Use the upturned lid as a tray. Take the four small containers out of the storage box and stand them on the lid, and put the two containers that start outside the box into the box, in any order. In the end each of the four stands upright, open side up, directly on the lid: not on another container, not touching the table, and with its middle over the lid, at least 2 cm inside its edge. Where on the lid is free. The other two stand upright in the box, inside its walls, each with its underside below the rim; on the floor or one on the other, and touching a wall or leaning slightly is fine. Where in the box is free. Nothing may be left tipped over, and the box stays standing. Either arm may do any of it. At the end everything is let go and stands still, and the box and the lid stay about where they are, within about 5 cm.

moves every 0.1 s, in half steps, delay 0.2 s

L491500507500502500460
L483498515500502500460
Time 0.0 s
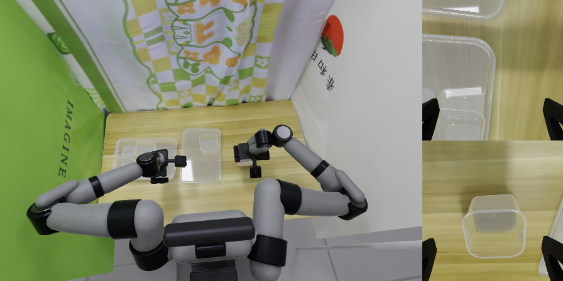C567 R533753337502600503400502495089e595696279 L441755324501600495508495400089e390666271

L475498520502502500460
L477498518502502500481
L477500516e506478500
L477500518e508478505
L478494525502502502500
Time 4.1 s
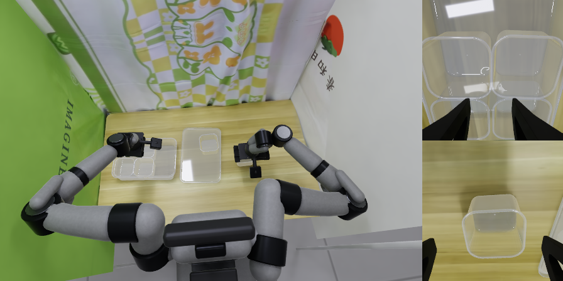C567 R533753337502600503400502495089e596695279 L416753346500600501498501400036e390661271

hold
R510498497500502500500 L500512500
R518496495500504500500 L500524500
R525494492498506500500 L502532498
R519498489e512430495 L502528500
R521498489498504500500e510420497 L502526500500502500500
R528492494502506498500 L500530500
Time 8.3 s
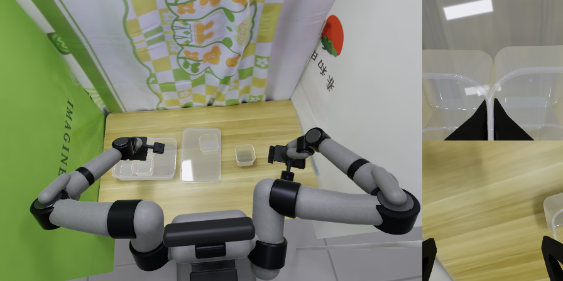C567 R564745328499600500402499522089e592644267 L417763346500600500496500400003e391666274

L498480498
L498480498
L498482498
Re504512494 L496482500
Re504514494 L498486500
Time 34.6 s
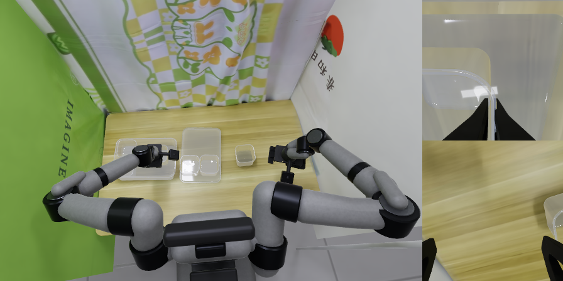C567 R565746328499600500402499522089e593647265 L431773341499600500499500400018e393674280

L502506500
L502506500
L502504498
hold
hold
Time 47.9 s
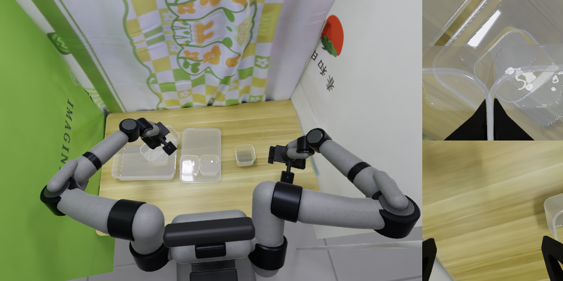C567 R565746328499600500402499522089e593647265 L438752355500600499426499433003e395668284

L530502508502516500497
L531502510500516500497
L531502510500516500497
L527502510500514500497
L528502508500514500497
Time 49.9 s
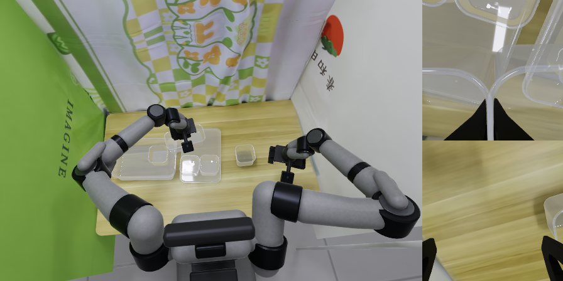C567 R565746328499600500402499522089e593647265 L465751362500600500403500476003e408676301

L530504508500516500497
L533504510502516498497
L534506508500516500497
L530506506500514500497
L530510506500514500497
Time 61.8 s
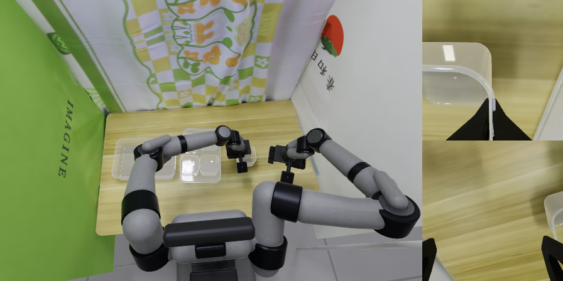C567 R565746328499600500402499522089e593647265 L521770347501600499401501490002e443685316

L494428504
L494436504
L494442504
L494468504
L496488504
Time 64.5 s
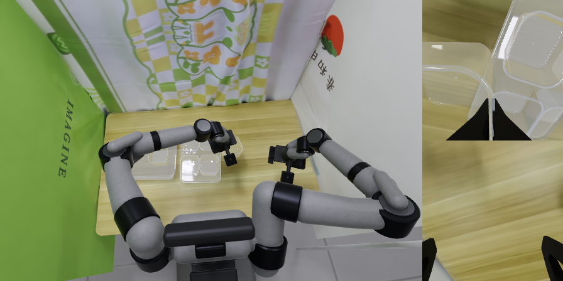C567 R565746328499600500402499522089e593647265 L501752347500600500406500466002e424671310

L470500500500490498499
L468500500500490498499
L472502498500490500499
L474500500502490500499
L474500500502492498499
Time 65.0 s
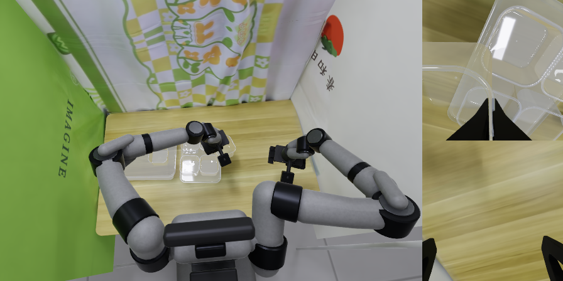C567 R565746328499600500402499522089e593647265 L494752346500600499409500458002e418669307

L470500500500490498499
L468500502500488500499
L472500498502490500499
L474500498502492500499
L472500498500492500499
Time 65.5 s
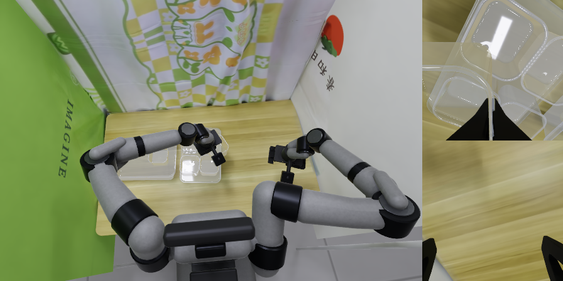C567 R565746328499600500402499522089e593647265 L487752346500600500413500450002e414667303

L470500502500490498499
L470500500502488498499
L472500500502490500499
L472500498500490500499
L472500500500490498499
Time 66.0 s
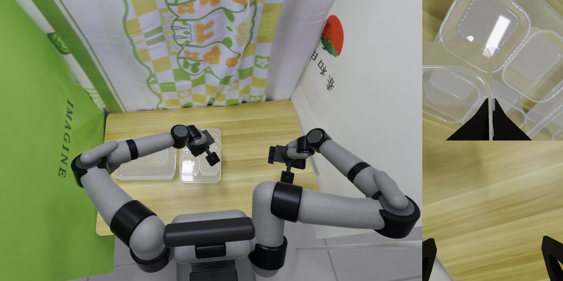C567 R565746328499600500402499522089e593647265 L480752345500600500418500443002e410665299

L470500500500490500499
L468500500502490500499
L474500498502490500499
L472500498500490498499
L472500500500490498499
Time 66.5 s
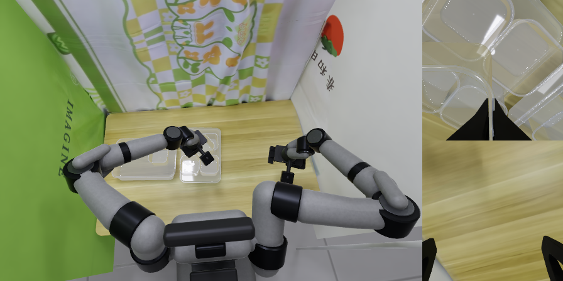C567 R565746328499600500402499522089e593647265 L473752345500600500423500436002e406663296

L470500500502490500499
L472500500502490500499
L474500498500492498499
L472498500500490498499
L472498500502490500499
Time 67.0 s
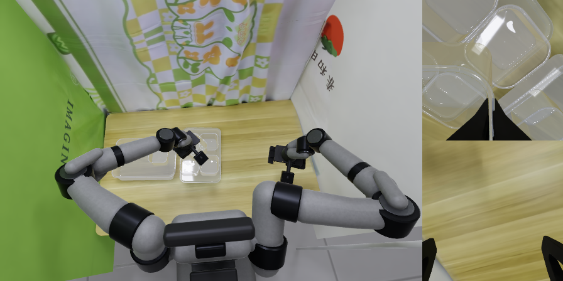C567 R565746328499600500402499522089e593647265 L466752345500600500429500430002e403662292

L472500500502490500499
L472500500502490500499
L472500500500490500499
L472500498500490498499
L472500500502490498499
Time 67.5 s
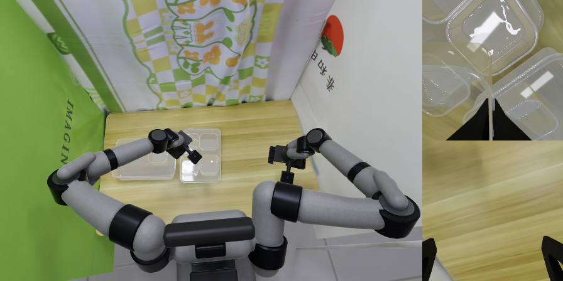C567 R565746328499600500402499522089e593647265 L459752344499600499436499424002e401660288

L468500500502490500499
L470500498500490500499
L474500500502490500499
L474500502502490500499
L472500500502492498499
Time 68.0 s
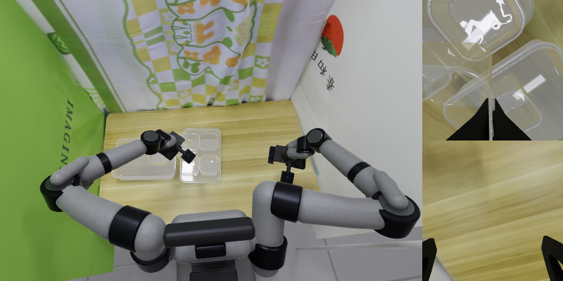C567 R565746328499600500402499522089e593647265 L451752344500600500443499418002e398659284

L470500500500490498499
L468500500500490500499
L474500500500492500499
L470500500502490500499
L468500502502488500499
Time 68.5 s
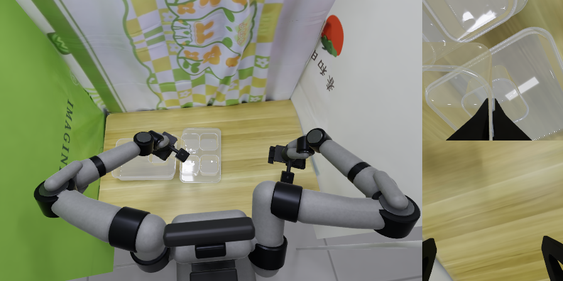C567 R565746328499600500402499522089e593647265 L445752343500600499449499414002e397657280

L468502500502488500499
L468500500502490500499
L468502500500490500499
L468502502500490500499
L470500502502490498499
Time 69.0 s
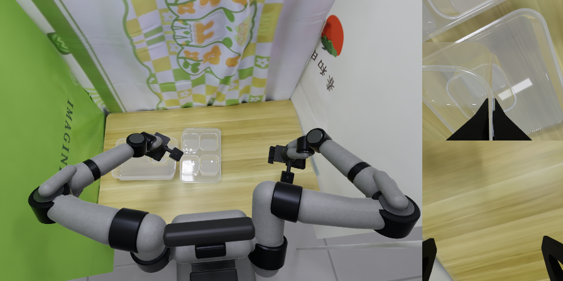C567 R565746328499600500402499522089e593647265 L438751342500600499457499410002e395656276

L470500502502490498499
L466500502502488500499
L470500502502490500499
L470500502502490500499
L468502502500490500499
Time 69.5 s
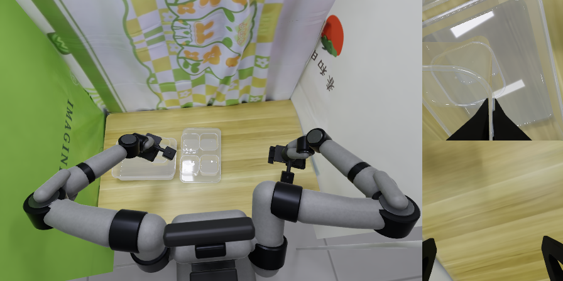C567 R565746328499600500402499522089e593647265 L431751342500600500465500406002e394655273

L466500502502488500499
L466498504502488500499
L470500504502490500499
L470500504502490500499
L470500502502490498499
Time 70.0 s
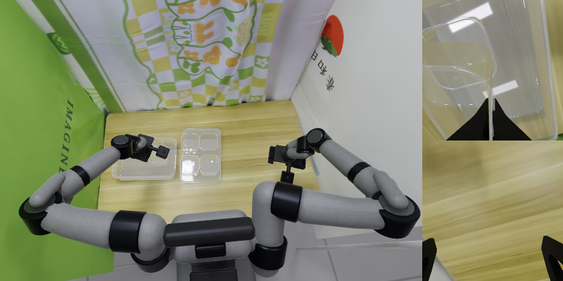C567 R565746328499600500402499522089e593647265 L423751342499600500473500404002e393654270

L466500504502488500499
L464500504502488500499
L472500502502490500499
L470500504502490500499
L470500504502490500499
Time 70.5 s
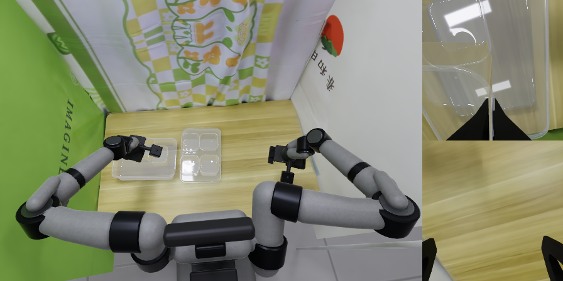C567 R565746328499600500402499522089e593647265 L416751341500600500482500402002e393654268

L466502504502490500499
L466502504502488500499
L470502504502490500499
L472506502502492500499
L472512502502490500499
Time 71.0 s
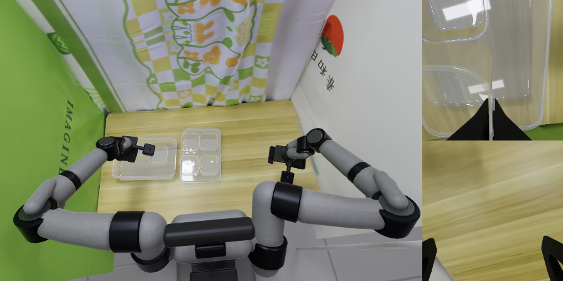C567 R565746328499600500402499522089e593647265 L409752341499600500490499400002e392654266

L470516502502490498499
L472516502502490500499
L478510503502494500499
L490516503
L492524505502498500499
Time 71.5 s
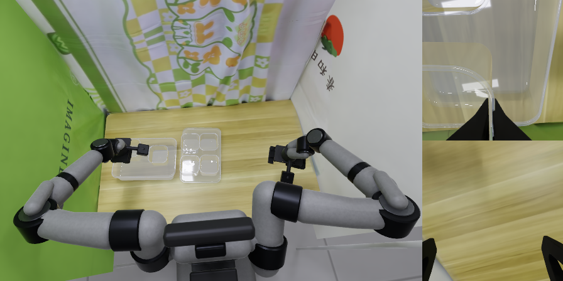C567 R565746328499600500402499522089e593647265 L403755340499600500498500400002e392655266

L496532504
L502528504
L502528504
L498528504
L500532504
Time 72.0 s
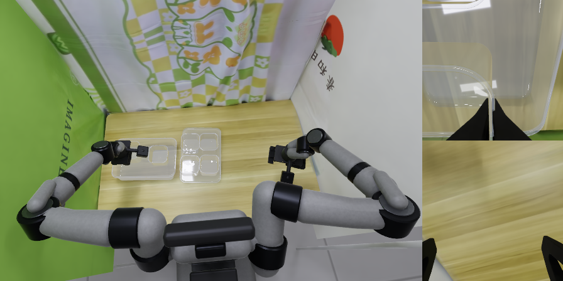C567 R565746328499600500402499522089e593647265 L402760340500600500499500400002e392657268

L502528504
L500528504
L498530504
L500534504
L502526504
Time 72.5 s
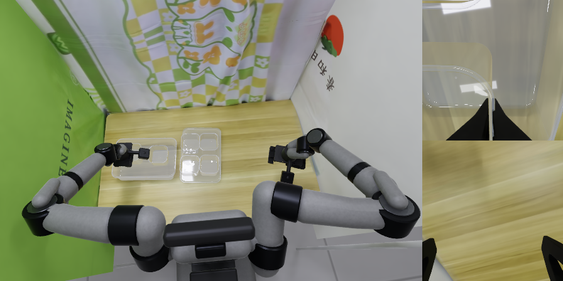C567 R565746328499600500402499522089e593647265 L402767340500600500499500400002e391661271

L502524506
L500524506
L500520506
L502512506
L499504508502500500519
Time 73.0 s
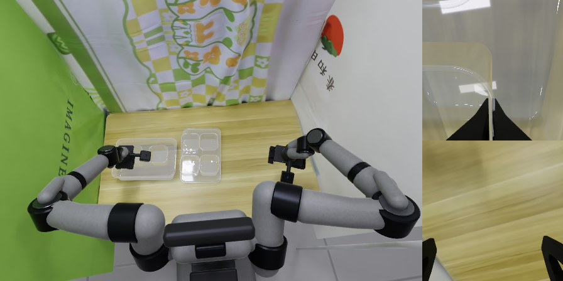C567 R565746328499600500402499522089e593647265 L402773340500600499499499400002e391664273

L500504506502500500519
L500484506502500500515
L500464506
L500442504
L496430506
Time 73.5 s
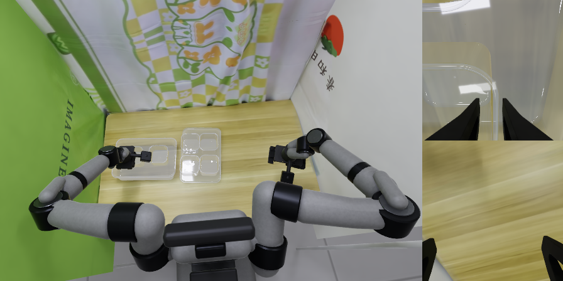C567 R565746328499600500402499522089e593647265 L403770340500600500499500400019e391662271

L494428502502500502540e496468466
L496430500500500500540e496472466
L494428504502500500540
L494434500500500502537
L500442502502500500526
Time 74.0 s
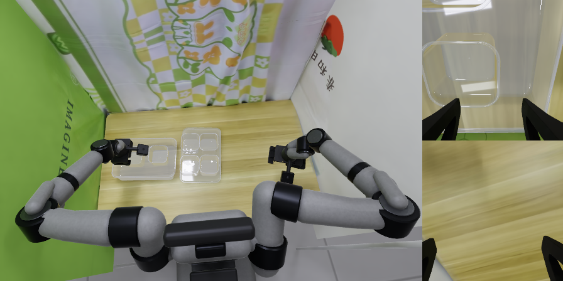C567 R565746328499600500402499522089e593647265 L402755340500600500500500400064e391656266

L502454504502502500511
L498476502
L502490504
L504498504
L504498502
